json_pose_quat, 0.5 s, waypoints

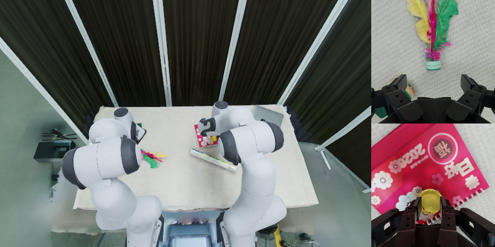R 528 -154 52, 0 0 -100, -38 -92 1, 29. L 427 341 114, -1 0 -100, -90 44 0, 85. Camera -144 16 1227, 55 2 -84, 2 -100 -1
{"right": {"position": [0.528, -0.154, 0.052], "rotation": [0.003, 0.981, -0.194, -0.002], "gripper": 0.029}, "left": {"position": [0.427, 0.341, 0.114], "rotation": [0.004, 0.531, -0.847, 0.000], "gripper": 0.085}}

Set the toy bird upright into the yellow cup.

{"right": {"position": [0.529, -0.153, 0.052], "gripper": 0.069}, "left": {"position": [0.426, 0.340, 0.088], "rotation": [0.004, 0.538, -0.843, -0.001], "gripper": 0.066}}
